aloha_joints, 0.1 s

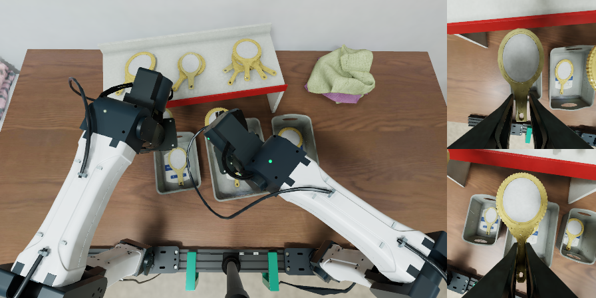R joints 50 88 81 -55 14 28, 273 8 213, 46 17 -87, 32 -95 -1, 15. L joints -18 83 85 -77 -7 -23, 288 184 230, 27 4 -96, 12 -99 -1, 26. Camera 65 34 792, 34 -1 -94, 1 -100 1
[-0.316, 1.457, 1.480, -1.337, -0.118, -0.402, 0.29, 0.870, 1.544, 1.413, -0.967, 0.245, 0.483, 0.16]

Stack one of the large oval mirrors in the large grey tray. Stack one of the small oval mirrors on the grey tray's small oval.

[-0.390, 1.369, 1.192, -1.190, -0.117, -0.533, 0.00, 0.904, 1.521, 1.133, -0.810, 0.321, 0.682, 0.00]
